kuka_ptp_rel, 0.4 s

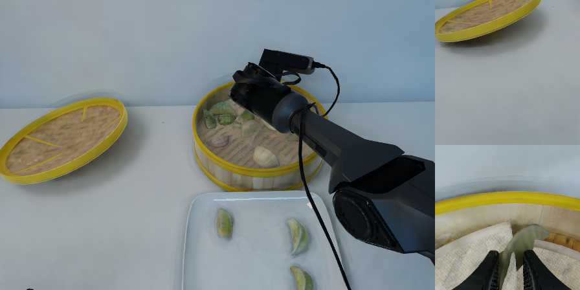R joints 30 157 -144 -42 56 69, 606 -94 38, 67 -26 -70, -39 -92 -3, 16. L joints -2 0 2 -2 24 5, 171 288 133, 93 -3 -37, -7 -99 -8, 99. Camera 15 8 533, 69 2 -72, -1 -100 -4

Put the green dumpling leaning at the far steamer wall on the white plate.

R: GRIP(8.3)
